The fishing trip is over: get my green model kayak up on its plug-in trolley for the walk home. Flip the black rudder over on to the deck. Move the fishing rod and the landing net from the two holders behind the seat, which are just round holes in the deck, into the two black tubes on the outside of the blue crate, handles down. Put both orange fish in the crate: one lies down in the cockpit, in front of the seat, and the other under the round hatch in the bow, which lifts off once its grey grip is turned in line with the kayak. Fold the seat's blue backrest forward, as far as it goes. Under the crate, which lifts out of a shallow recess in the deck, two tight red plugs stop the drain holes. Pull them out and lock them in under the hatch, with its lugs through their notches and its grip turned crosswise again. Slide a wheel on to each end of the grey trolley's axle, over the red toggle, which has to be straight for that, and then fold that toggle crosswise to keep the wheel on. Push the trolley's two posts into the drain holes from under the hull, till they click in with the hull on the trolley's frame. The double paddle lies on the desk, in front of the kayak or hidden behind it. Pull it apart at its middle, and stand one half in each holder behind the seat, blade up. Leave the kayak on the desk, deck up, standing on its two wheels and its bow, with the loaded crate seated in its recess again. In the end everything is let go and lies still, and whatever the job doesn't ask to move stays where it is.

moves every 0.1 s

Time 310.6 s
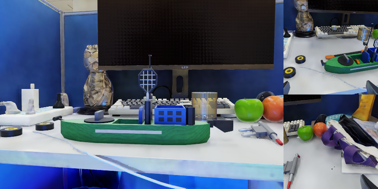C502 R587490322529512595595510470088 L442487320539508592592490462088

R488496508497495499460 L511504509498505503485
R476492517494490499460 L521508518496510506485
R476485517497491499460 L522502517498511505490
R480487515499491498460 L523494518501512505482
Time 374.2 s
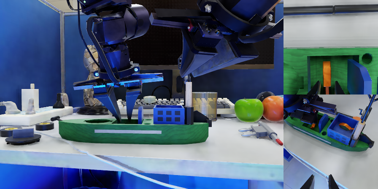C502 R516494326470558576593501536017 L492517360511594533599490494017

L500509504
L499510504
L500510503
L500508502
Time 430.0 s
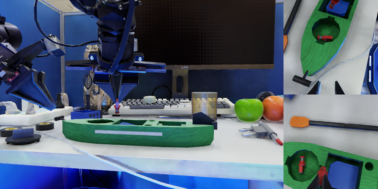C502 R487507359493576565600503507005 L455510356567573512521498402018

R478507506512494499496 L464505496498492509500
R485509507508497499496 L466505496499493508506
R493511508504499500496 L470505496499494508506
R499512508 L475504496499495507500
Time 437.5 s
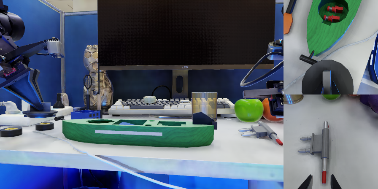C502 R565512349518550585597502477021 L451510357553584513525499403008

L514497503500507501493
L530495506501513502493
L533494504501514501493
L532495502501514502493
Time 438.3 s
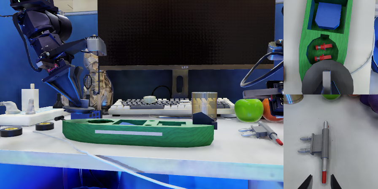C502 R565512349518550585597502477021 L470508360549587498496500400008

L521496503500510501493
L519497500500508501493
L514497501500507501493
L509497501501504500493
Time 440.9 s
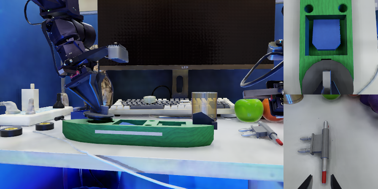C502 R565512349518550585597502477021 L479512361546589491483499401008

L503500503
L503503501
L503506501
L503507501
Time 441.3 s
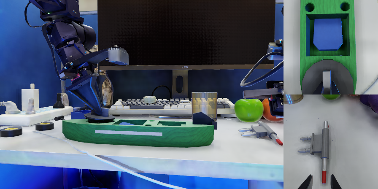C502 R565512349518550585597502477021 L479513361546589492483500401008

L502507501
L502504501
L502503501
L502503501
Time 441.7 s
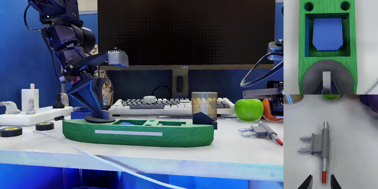C502 R565512349518550585597502477021 L479514361547588492483500401008

L504503501501501499493
L506503500500501497493
L505504500500501496493
L504504500500501494493
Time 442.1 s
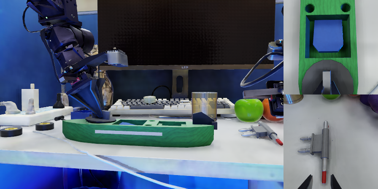C502 R565512349518550585597502477021 L480514361550586492483500401008

L503504501500501493493
L502504501499501493493
L502503501500501496493
L502502500
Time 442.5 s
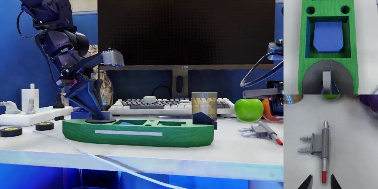C502 R565512349518550585597502477021 L479515361555583491483500401008

L502502500
L502502501
L502502501
L502502500
L502502500
L502502500
L503502501
L502502501
L502502500
L502502500
L502502501
L502502501500493500493
L502503501500485500493
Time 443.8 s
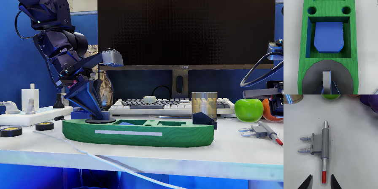C502 R565512349518550585597502477021 L479515361556582494488501401008

L502503501500479500493
L502503501499477500493
L503503501499477500493
L503504502499477500493
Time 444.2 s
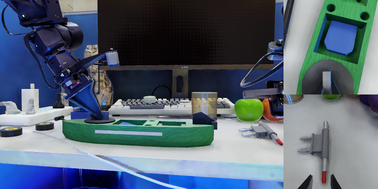C502 R565512349518550585597502477021 L479515361556582510515501401008

L502504502499477500493
L502504501499477500493
L502504501499477500493
L502504501498477500493
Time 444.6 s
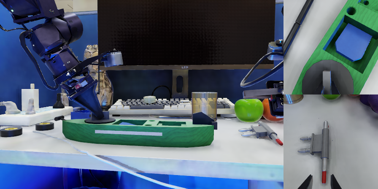C502 R565512349518550585597502477021 L479515361551582525542501409008

L502504501498476500493
L501504501499476500493
L500504501499476500493
L500504501499476500493
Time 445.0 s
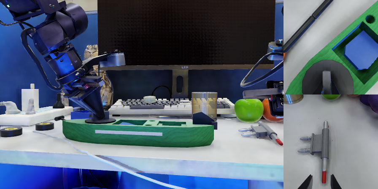C502 R565512349518550585597502477021 L480515361544582537563501422008

L501504501499476500493
L501504501499476500493
L500504501499476499493
L499504500499476499493
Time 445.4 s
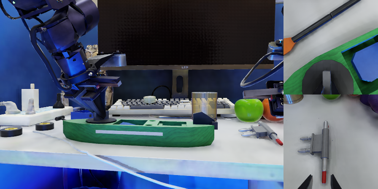C502 R565512349518550585597502477021 L480515361529582549584502446008

L499504500499476499493
L499504500499476499493
L499504500499477499493
L499504500499477499493
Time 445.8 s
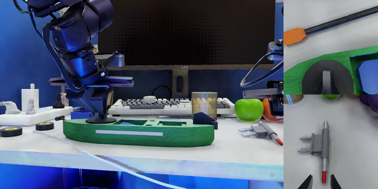C502 R565512349518550585597502477021 L480515362515582556596502472008

L499504500499484499493
L499504500499492500493
L500504500
L500504500
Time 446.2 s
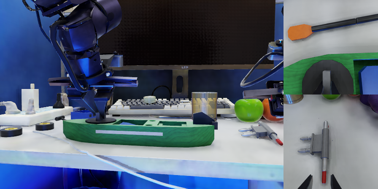C502 R565512349518550585597502477021 L480515362510582557598502481008

L500504500
L500504500
L500504500
L500504500
L500504500
L500504500
L500503500
L500504499
L499504500
R502510508 L499504500499500500519
R503520516 L500504499499500500519
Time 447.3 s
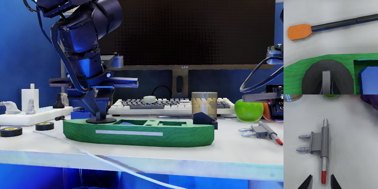C502 R565515350519551584597502477021 L480515362509582557598502482017

R503523521501500501500 L499490495499500500515
R502517523503500501500 L499476492
R502514520503500501500 L499478494
R502511517 L501484501
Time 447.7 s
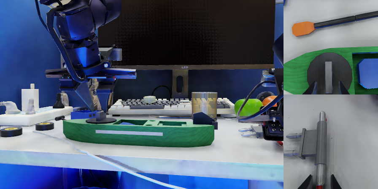C502 R567524357519551584597502476021 L479511359508583555598502481025

R501505511502500500479 L486490502500498499506
R499500506502499500479 L472487502500497499506
R499500501500499500491 L476487503501497499500
R499500500500499500491 L490492503
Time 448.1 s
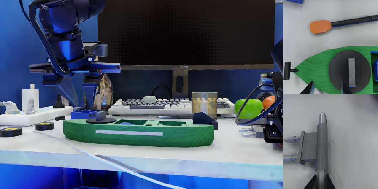C502 R567524359519550585597503476010 L472509359507584554599502485031

R500500500500500500491 L486497503500500499508
L472498505499499499508
L461497509500497499505
L475496507
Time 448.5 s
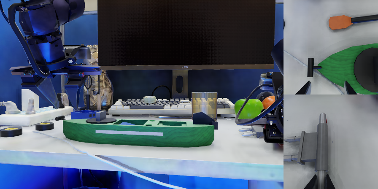C502 R567524359519550585597503476010 L461510360505585552599501488038

L477496506501499499508
L472497507501499499508
L462497509501497500505
L476496507
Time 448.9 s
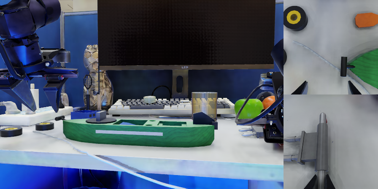C502 R567524359519550585597503476010 L450512361503586550600501491046

L477496507501500499508
L471496507501499499508
L463497508500497500505
L475496507
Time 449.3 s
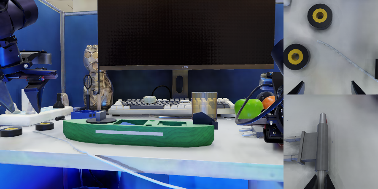C502 R567524359519550585597503476010 L439512363502587549600501494054

L482496505501500499509
L483496506501500499508
L482496506501499500505
L485496505
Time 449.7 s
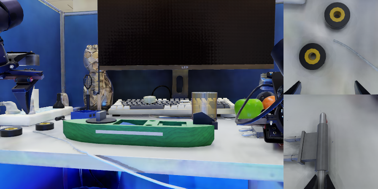C502 R567524359519550585597503476010 L433513364502588548600500496061

L489496505
L490497505
L491497505
L492497505501500500500
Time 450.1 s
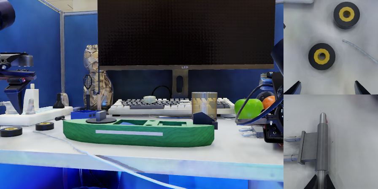C502 R567524359519550585597503476010 L429513364502588547600500496062

L493496505
L492496505
L495496505
L498496504
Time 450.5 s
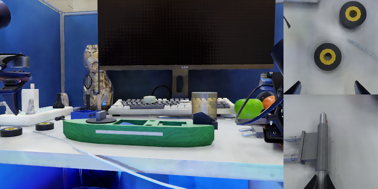C502 R567524359519550585597503476010 L427513364501588547600500496062

L499495504
L500495504
L500495504
L500495504
L500495504
L499495504
L500495504
L500496503
L499497502
L499497502
L499497503
L500497502
L500497502
L499497502
L499497502
L499497502
L500497503
R499485500 L500503507
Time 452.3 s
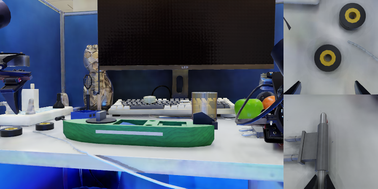C502 R567524358519550584597503476010 L427513365502588547600500496062

R499470500 L500510511502499499500
R498461501 L500515513
R499478499 L500509509
R494482497497496499491 L499511510
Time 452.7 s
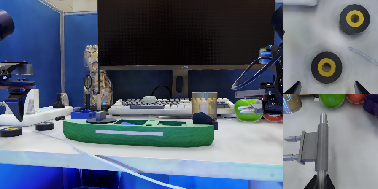C502 R566512359518549585597503477010 L427518368502588548600500496062

R488477497497492499491 L499515513
R480474500499485501491 L500518514
R478483499498480501491 L501514514
R476490498497478501491 L501506510503500500460
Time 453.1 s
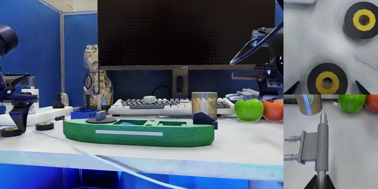C502 R560504358502551586600504495010 L427525371502588548600500497056

R474488499498478501491 L500500506503500500460
R472487499499478502491 L500498503502499500460
R472487499499477502491 L500498502501499500460
R472487499500477502491 L500498502501500500460
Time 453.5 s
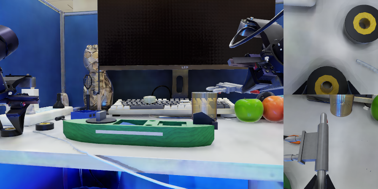C502 R550500358478552582597507522010 L427525372502587549600500497044

R471487498500477502491 L500498502501500500460
R471487498499477502491 L500498502
R471487498499477502491 L500498502
R472488497499477502491 L500498502
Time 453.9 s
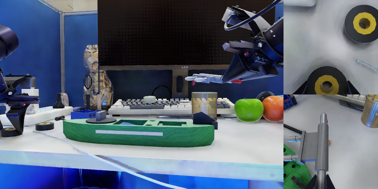C502 R541496358458552574589510544010 L427525372502587549600500497044

R472489496499477502491 L500498502
R472488496499477503491 L500498502
R471488495499477503491 L500498502
R471488495499477503491 L500499501
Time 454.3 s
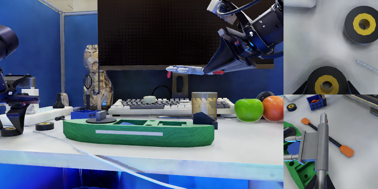C502 R531491357436551557572513568010 L427525372502587549600500497044

R471488494499476502491
R471488493499476503491
R471488492498476503491
R473489492498477503491
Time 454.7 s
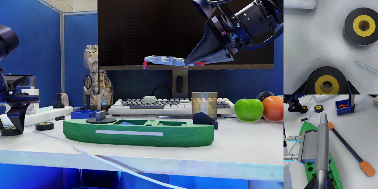C502 R521487357422550537551515585010 L427525373502587550600500497044

R477490492498480503491
R481492492498483503491
R487495493499489502491
R489495493499491502491
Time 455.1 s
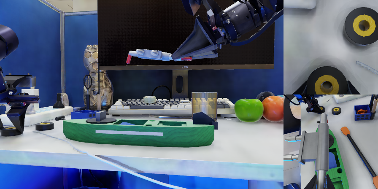C502 R515485356417550524536517592010 L427525373502587549600500497044

R490494495499491503491
R489493495499491503491
R489494494498491503491
R489494494498491503491
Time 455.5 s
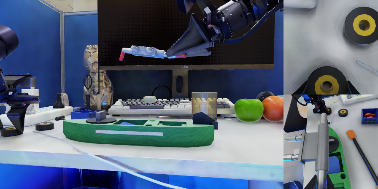C502 R513484356415550518530517594010 L427525373502587549600500497044

R490494494498491503491
R492494494499493503491
R494495494499495503491
R496496495499496503491
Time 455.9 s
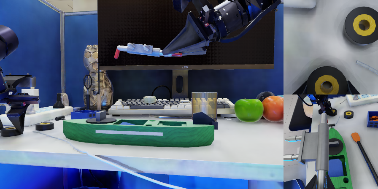C502 R511483355414549512523517596010 L427525373502587549600500497044

R496496495498497502491
R497496495498498502491
R497496496499498502491
R497497496499498503491
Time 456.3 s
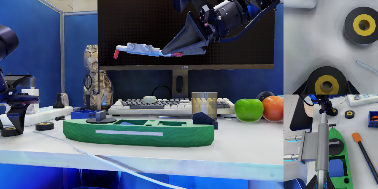C502 R510483355414549512523517596010 L427525373502587549600500497044

R497496496499498503491
R497496496499498503491
R497496496498498502491
R497496496499498502491
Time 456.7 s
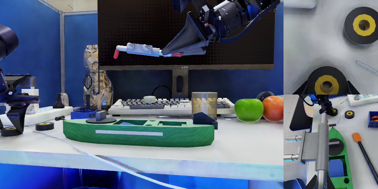C502 R510483355414549512523517596010 L427525373502587549600500497044

R497496496499498502491
R498497496499498503491
R498497497499498503491
R498497497499498503491
R498496497499498502491
R498496497499498502491
R498497497499498502491 L503477498
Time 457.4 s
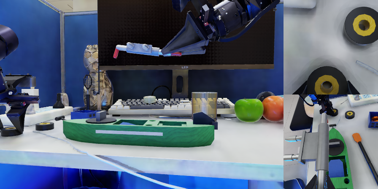C502 R510483355414549511523517596010 L427524372502587549600500496044

R498497497498498503491 L507455496499500500490
R498497497498498503491 L513455495499501493490
R498497496499498503491 L516473491497502486490
R498496496499499502491 L520489486494503480490
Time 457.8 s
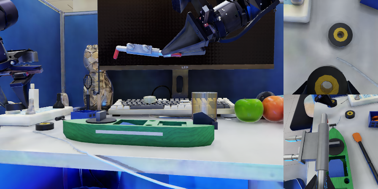C502 R510483355414549511522518596010 L432510371511587548599490495044

R498496497499499502491 L523488487495503478490
R498495497499498502491 L526484489497502478490
R498495497499498502491 L527483489497503477490
R498496497499499502491 L528484488496503477490
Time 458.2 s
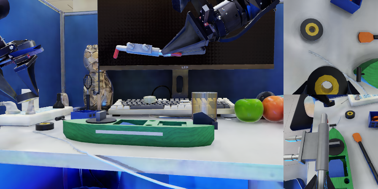C502 R510483355414549511522517596010 L439505368532583546594467493044

R498497496499499503491 L528486486496503477490
R498497497499499502491 L527486486496503477490
R498495497499498502491 L528484488497503477490
R498495497499498502491 L528482489497503477490
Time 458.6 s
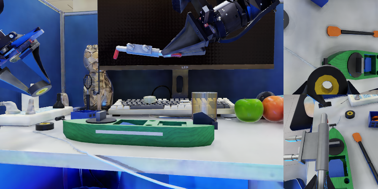C502 R510483355414549511522517596010 L449499362557571541580440493044

R498495497499498502491 L527482489497503477490
R498497496499499502491 L527481488497503476490
R498497496499499503491 L528481488497503476490
R498497497499499502491 L528480488498504476490
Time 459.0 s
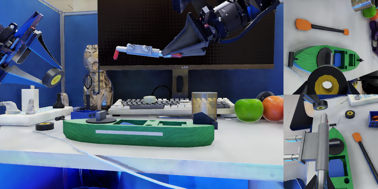C502 R510484355414549511522517596010 L458494358575555538561421495044

R498495497499498502491 L529480489498504476490
R498495497499498502491 L528479489498504477490
R498495497499498502491 L527479488498504477490
R498496497499499502491 L526479488498504476490
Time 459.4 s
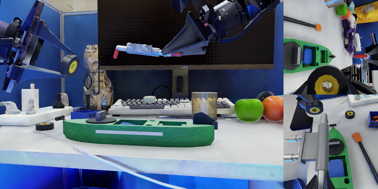C502 R510483355414549511522517596010 L467488354588534535537407496044

R498496497499499502491 L526480489498505476490
R498497497499499502491 L527482490499504482490
R498497496499498502491 L526488492499503488490
R498497496499498502491 L521493494499502492490
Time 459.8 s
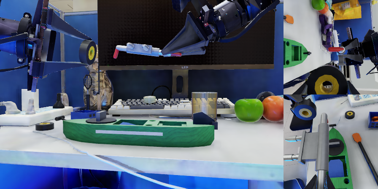C502 R510483355414549511522517596010 L477483351594515531517402496044

R498497496498498502491 L516498497499500496490
R498497496498499502491 L513500498
R498496497499499502491 L512502498
R498496497499499503491 L510502499
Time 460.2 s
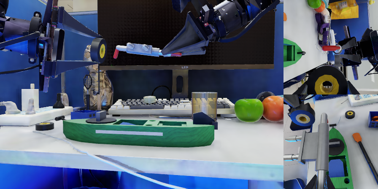C502 R510483355414549511522517596010 L481483350594514531515401497044

R498497497499498502491 L509503499
R498496497499498502491 L508503499
R498496496499498502491 L508503499
R498497497499499502491 L508503499
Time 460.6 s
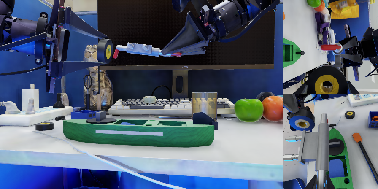C502 R510483355414549511522517596010 L484483349594514531515401497044

R498497497499499502491 L505503499
R498497497499499502491 L502502500
R498497496499498502491
R498497496499498502491
R498497496498498502491
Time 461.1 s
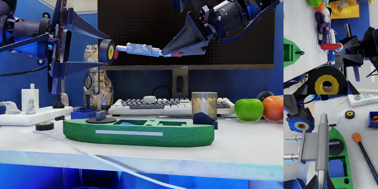C502 R510483355414549511522517596010 L485483349594514531515401497044

R498496497498499502491
R498496497499499502491
R498496497
R498496497
R498497497
R498497497
R498496497
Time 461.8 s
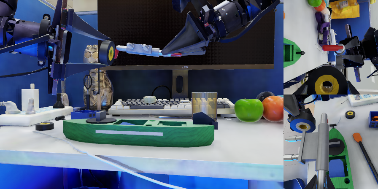C502 R510483355414549511522517596010 L485484349594514531515401497044

R498496497
R498496497 L505502501500502499490
R498496497 L510505502499503498490
R498496497 L512507502498504498490
R498497498 L512507502499504498490
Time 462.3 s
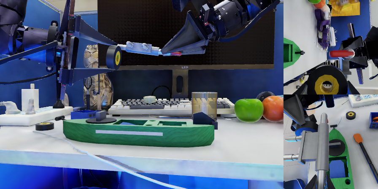C502 R510483355413548511522518596010 L488486350595513528514401498044

R499498498 L507503501
L503501500
L501498504
L502499508
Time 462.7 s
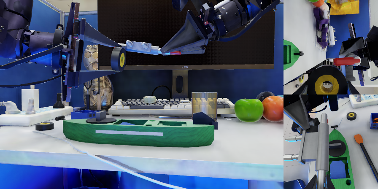C502 R510482354413548510521518596010 L490486351596511527513401497044

L502500510
L502501510
L501502506
L499502501
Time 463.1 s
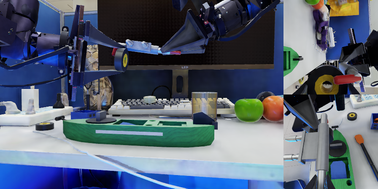C502 R510482354413548510521518596010 L491486355596511527512401497044

L494500501
L490499503
L488498503
L489497502
